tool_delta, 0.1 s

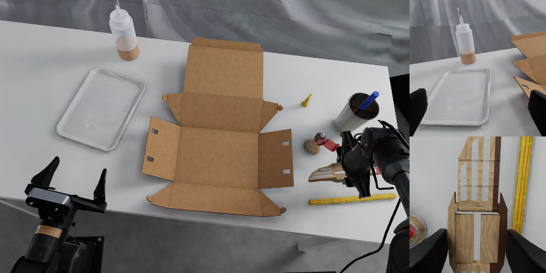R 403 756 254, 14 99 6, 13 5 -99, 53. L -247 670 219, 18 14 97, 97 16 -20, 100. Camera 851, 4 91 41, 100 -5 0

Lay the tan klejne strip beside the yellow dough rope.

R525494517499500500489 L500500500
